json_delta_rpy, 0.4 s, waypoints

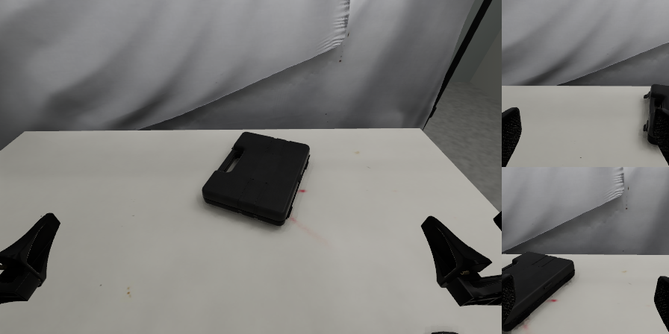R 186 -278 229, 99 13 -3, 13 -99 -8, 100. L 187 287 247, 100 -4 -5, -4 -100 -1, 96. Camera 14 -10 489, 74 1 -67, -1 -100 -2

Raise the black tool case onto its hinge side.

{"left": {"position": {"x": 87.1, "y": -34.6, "z": 68.6}, "rotation": {"roll": 1.9, "pitch": 23.1, "yaw": -5.6}, "grip": 0.74}}
